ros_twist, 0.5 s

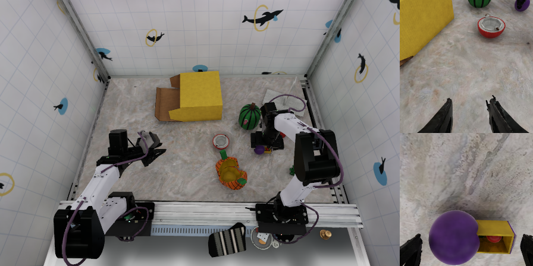R 282 -265 41, 2 1 -100, -5 -100 -1, 89. L 233 181 131, 46 -73 -50, -84 -54 1, 32. Camera -165 -14 946, 50 4 -87, 2 -100 -3

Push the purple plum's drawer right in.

right_twist: {linear: {x: 0.001, y: 0.020, z: -0.001}, angular: {x: -0.01, y: 0.01, z: -0.01}}
right_gripper: {position: 0.077}
left_twist: {linear: {x: 0.000, y: 0.000, z: 0.000}, angular: {x: 0.00, y: 0.00, z: 0.00}}
left_gripper: {position: 0.032}
